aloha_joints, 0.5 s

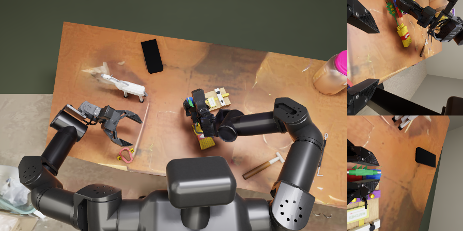R joints -84 -31 128 -103 -106 -13 -47, 507 -37 72, 67 22 -71, 32 -95 1, 32. L joints -30 58 -49 -80 30 -22 -82, 331 192 129, -30 -81 -50, -94 35 0, 99. Camera 13 58 1315, 32 -1 -95, -1 -100 1
[-0.520, 1.010, -0.858, -1.388, 0.530, -0.388, -1.432, 0.96, -1.467, -0.539, 2.225, -1.806, -1.849, -0.218, -0.813, 0.31]

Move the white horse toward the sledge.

[-0.520, 1.010, -0.858, -1.388, 0.530, -0.388, -1.432, 0.97, -1.504, -0.560, 2.214, -1.857, -1.865, -0.198, -0.830, 0.31]
